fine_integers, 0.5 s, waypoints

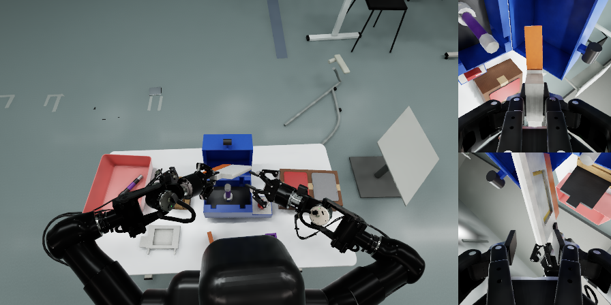R 398 -76 305, 56 79 -24, -74 34 -58, 46. L 424 48 287, 53 -59 -62, 78 5 62, 19. Camera 32 2 1157, 49 -1 -87, -3 -100 -1
39794,-7633,30462,-13067,12665,2199,4621,42378,4830,28651,17161,14311,373,1920

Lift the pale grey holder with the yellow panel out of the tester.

42387,-4887,29127,-16052,13033,-202,4508,43829,3964,29111,18784,13640,2733,0
